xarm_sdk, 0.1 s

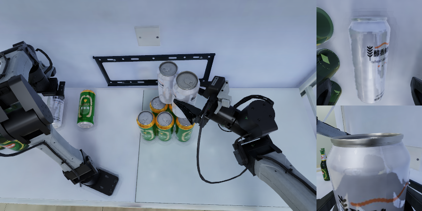R 279 61 323, 17 98 10, 99 -17 1, 67. L 203 592 107, -8 16 -98, 47 -87 -18, 98. Camera -1 3 787, 42 21 -88, 37 -93 -5
right.set_servo_cartesian([279.3, 61.1, 323.4, 3.0, -84.4, -102.7])
right.set_gripper_position(577)
left.set_servo_cartesian([202.9, 592.3, 107.2, -169.7, -0.2, 28.3])
left.set_gripper_position(847)

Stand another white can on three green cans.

right.set_servo_cartesian([282.8, 66.8, 329.7, 17.0, -78.9, -117.7])
right.set_gripper_position(219)
left.set_servo_cartesian([203.0, 592.2, 107.3, -169.7, -0.3, 28.3])
left.set_gripper_position(850)
